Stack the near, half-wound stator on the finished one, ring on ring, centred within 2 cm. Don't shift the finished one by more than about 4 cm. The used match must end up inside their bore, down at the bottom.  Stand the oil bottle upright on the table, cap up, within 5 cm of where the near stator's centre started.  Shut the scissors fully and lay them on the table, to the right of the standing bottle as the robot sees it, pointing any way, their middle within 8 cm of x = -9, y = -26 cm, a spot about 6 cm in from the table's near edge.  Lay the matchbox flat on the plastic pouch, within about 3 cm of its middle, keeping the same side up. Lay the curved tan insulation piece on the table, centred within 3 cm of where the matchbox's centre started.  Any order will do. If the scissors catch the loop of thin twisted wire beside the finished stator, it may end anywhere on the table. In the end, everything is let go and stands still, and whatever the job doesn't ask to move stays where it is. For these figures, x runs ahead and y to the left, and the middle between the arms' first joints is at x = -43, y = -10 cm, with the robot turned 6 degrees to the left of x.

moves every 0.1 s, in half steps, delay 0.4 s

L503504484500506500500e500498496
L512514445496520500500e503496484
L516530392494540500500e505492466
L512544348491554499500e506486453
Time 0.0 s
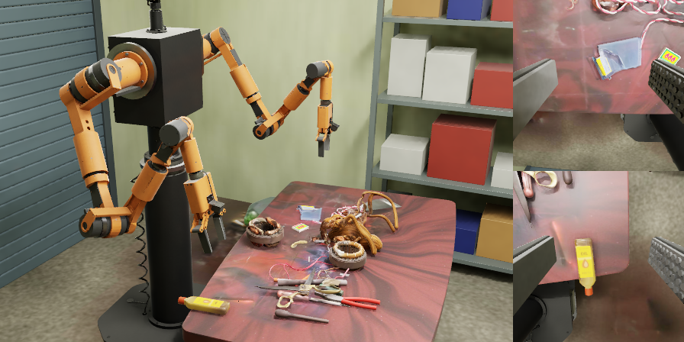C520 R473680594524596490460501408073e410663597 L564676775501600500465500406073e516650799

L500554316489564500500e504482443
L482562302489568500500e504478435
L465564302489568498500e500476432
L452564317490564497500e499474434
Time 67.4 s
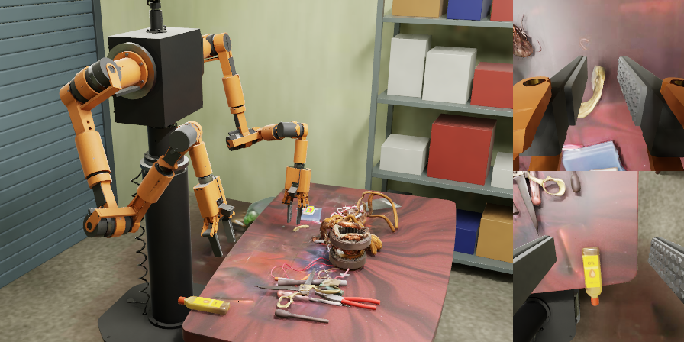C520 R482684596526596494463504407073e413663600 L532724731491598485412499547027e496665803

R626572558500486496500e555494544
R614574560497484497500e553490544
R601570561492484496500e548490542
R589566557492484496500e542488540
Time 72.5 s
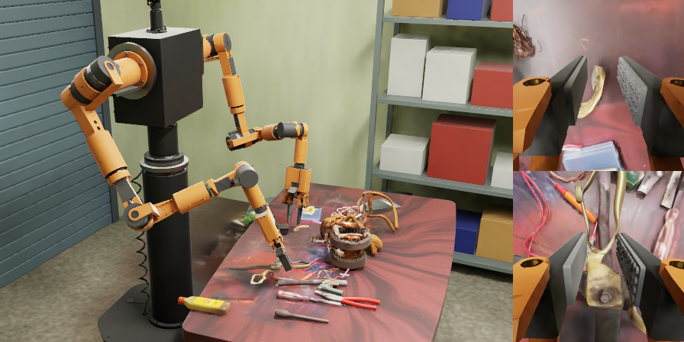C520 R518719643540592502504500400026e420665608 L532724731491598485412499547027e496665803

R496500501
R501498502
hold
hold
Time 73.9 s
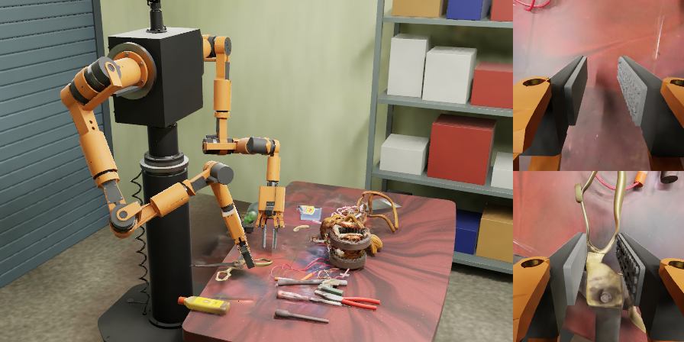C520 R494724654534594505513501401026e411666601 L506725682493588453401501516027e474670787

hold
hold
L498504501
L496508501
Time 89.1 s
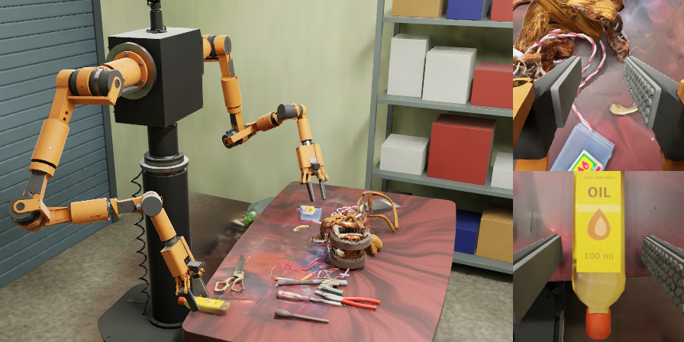C520 R460732608541590487470500405065e355656591 L554703734517584448405499468037e489667825

R500500500500500500486
R500500500500500500486
R500500500500500500486
R499502498500500500486
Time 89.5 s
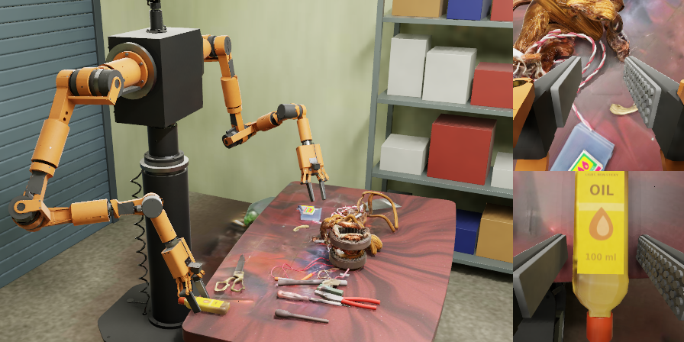C520 R461733608541590488471500404058e355656591 L554703734517584448405499468037e489667825

R499500498500500500486
R500500500500500500493
R500502500500500500493
R500496500500500500493
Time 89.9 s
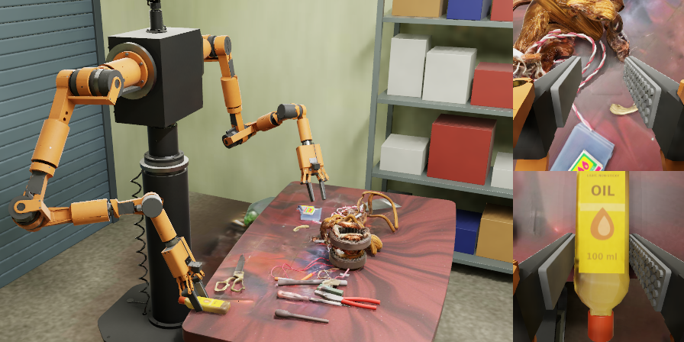C520 R461733609541590488471501404043e355656591 L554703734517584448405499468037e489667825

R499490498
R499484498
R502480499e498504507
R502480499e499504509
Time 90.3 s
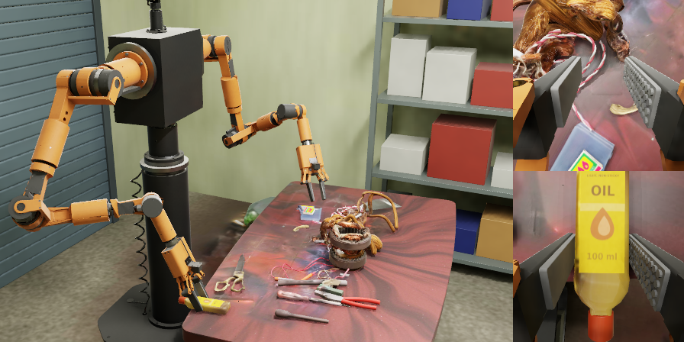C520 R461733609541590488471501404043e355656591 L554703734517584448405499468037e489667825

R500478500
R498484501
R500488500
R500494500
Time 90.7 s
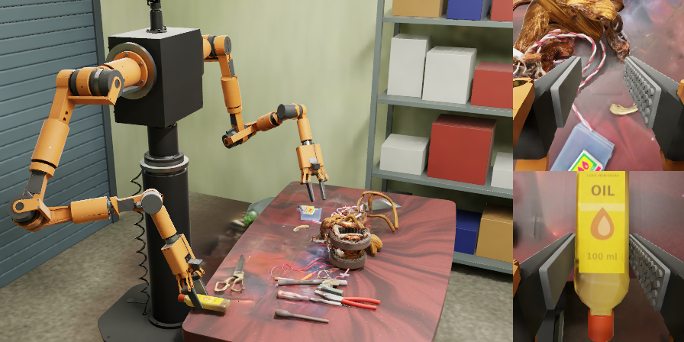C520 R461729608541590488471500404043e355656591 L554703734517584448405499468037e489667825

hold
hold
hold
R510500505504506500490e510508505
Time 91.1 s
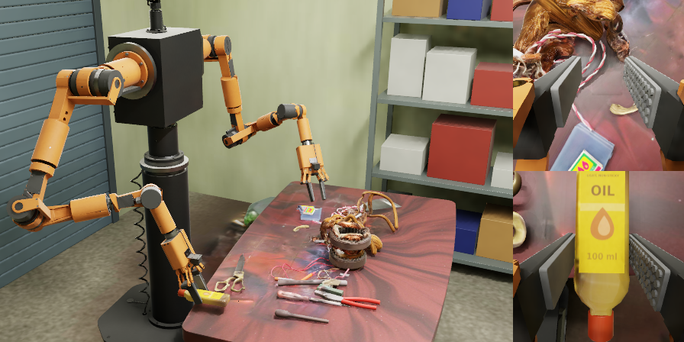C520 R461726609541590488471501404043e355656591 L554703734517584448405499468037e489667825

R534500522517522500490e535526521
R564496547533540498490e564544540
R590488576549552499490e594554557
R606474604558556502490e617554568
R612458623562552507490e630546574
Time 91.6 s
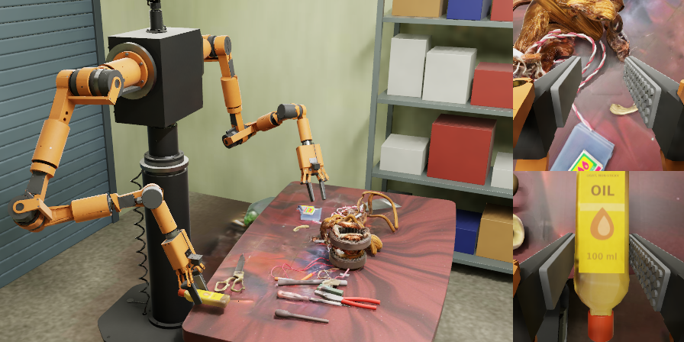C520 R461726609540591488469501405043e356657591 L554703734517584448405499468037e489667825

R605444634561544509490e628532574
R588434629555536512490e613518569
R564440604545524511490e590508554
R539458566525512506490e553502534
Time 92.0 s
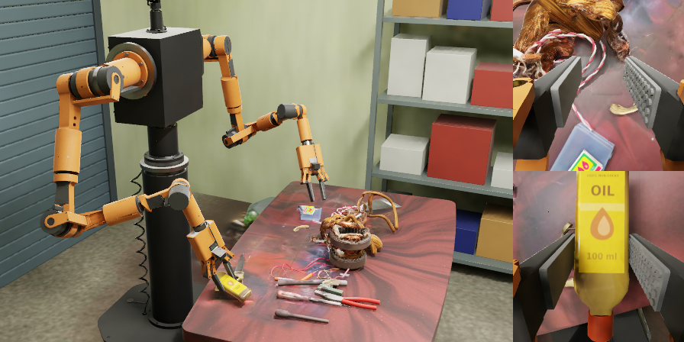C520 R481723627538592508432533434043e378668604 L554703734517584448405499468037e489667825

R516482526509502501490e520500514
R502498506
hold
hold
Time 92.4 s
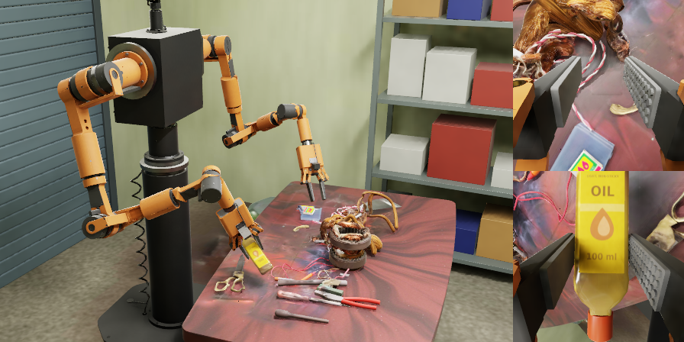C520 R498711651536587533417546468043e399672617 L554703734517584448405499468037e489667825

hold
R504502518507504502490e502502510
R511510560527512509490e505506537
R520516612551522517490e510508569
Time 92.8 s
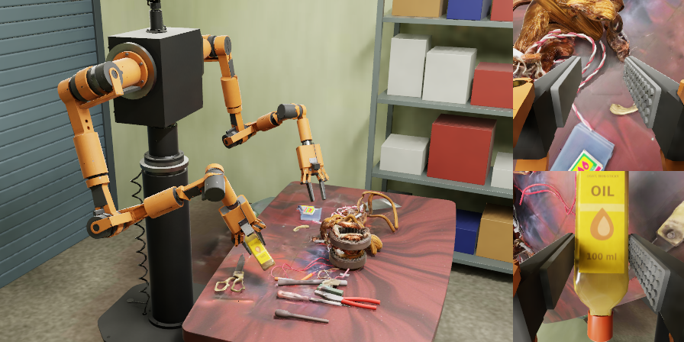C520 R499710653535587535416546470043e402672620 L554703734517584448405499468037e489667825

R525512655567530524490e509506593
R525502678576534532490e510502607
R524492681578534537490e509496610
R520486663571530538490e507490600
R516482629556524530490e504488580
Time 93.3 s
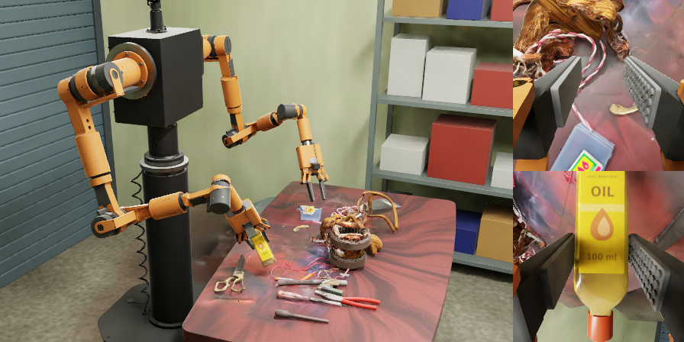C520 R502712669533578553410543493043e403673629 L554703734517584448405499468037e489667825

R508488580533514520490e501492549
R502494529512504508490e500496517
R500498504
hold
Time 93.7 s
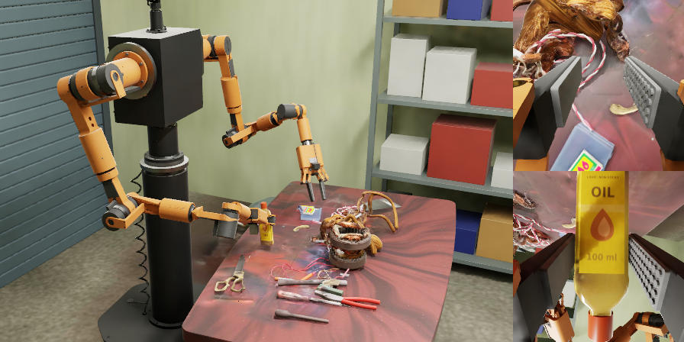C520 R507711705532550580406510532043e405673649 L554703734517584448405499468037e489667825

hold
hold
R500504500
R498508501
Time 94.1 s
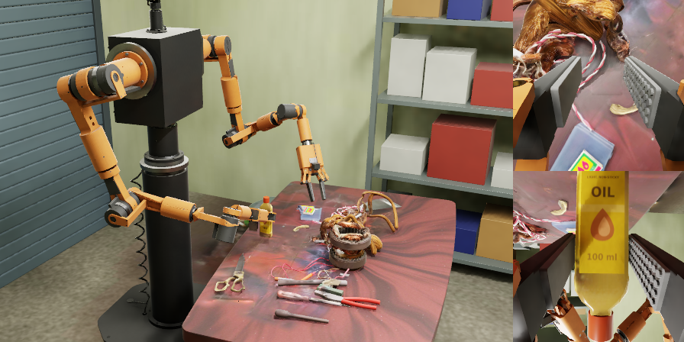C520 R508710712533543584407500536043e405672655 L554703734517584448405499468037e489667825

R496514500
R496518500
R497518499
R498518501e494504485
R500514500e496504482
R501510497
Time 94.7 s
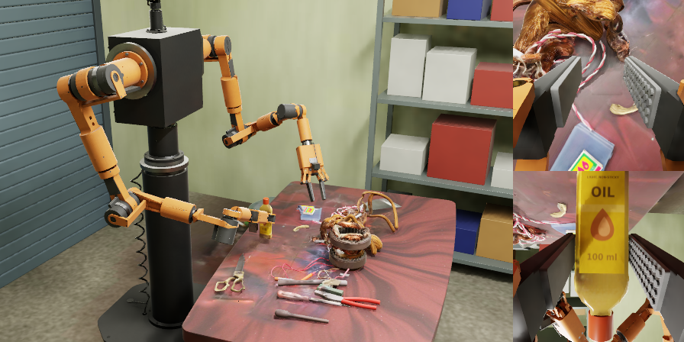C520 R507712712533543584407500536043e405672655 L554703734517584448405499468037e489667825

R502504499500500500528
R500500500500500500528
R498500501500500500522
R500500500500500500505
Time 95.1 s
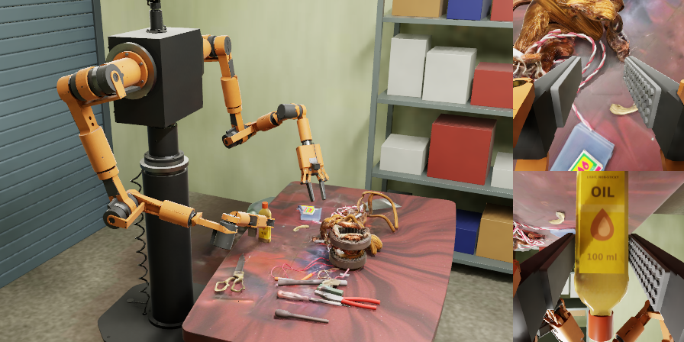C520 R507715712533543584407500536043e404672653 L554703734517584448405499468037e489667825

hold
hold
hold
R499498496
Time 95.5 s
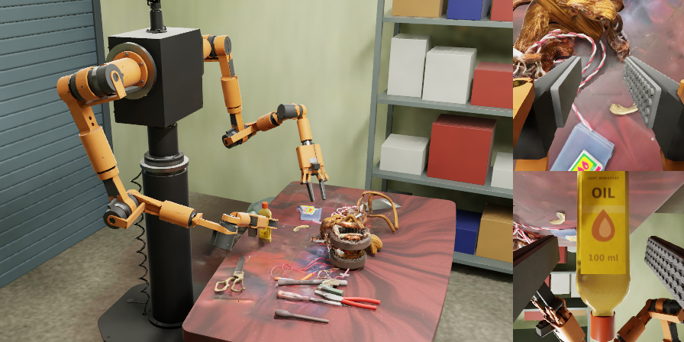C520 R507716712533543584407500536069e404672652 L554703734517584448405499468037e489667825

R497496491
R494496489
R494494489
R496494489
R497496492
R497492491e492504484
